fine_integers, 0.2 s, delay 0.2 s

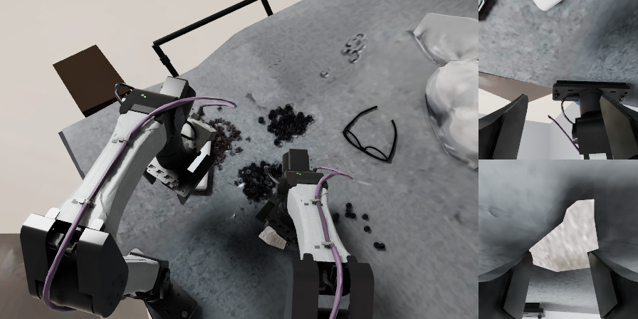R 264 35 13, -2 0 -100, -2 -100 0, 65. L 173 270 142, -2 -1 -100, 7 -100 1, 82. Camera 69 -4 814, 34 26 -90, 62 -79 0
26398,3497,1253,31386,-337,-264,6480,17298,26975,14206,31263,1161,-259,8201

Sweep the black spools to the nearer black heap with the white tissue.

27074,2133,5420,31346,417,-267,5946,17304,26980,14209,31262,1162,-260,8208
